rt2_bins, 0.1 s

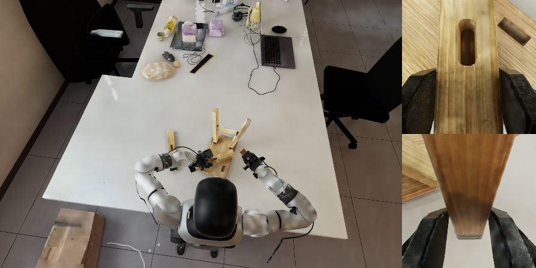R 317 -152 134, 75 30 -59, 61 -65 45, 26. L 305 11 61, 32 -61 -72, -88 -48 1, 35. Camera -146 40 1057, 52 3 -86, 9 -100 3

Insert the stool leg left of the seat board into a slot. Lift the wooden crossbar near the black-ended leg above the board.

0 127 129 128 133 129 126 255 129 128 127 128 128 128 255
